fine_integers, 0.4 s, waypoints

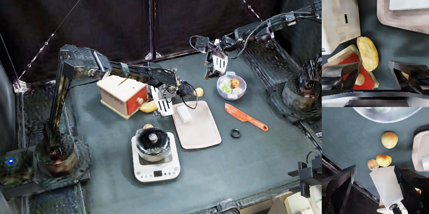R 183 -147 120, 32 34 -88, -89 43 -15, 61. L 126 99 44, 38 15 -91, -92 -1 -39, 52. Camera -664 328 965, 63 -21 -75, -31 -95 0
18272,-14721,11951,-14539,22363,1609,6060,12647,9864,4399,-19821,19043,-2497,5221

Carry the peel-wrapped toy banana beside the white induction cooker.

18275,-14714,11958,-14536,22362,1612,6060,14375,10429,3640,-19756,19089,-2820,5232
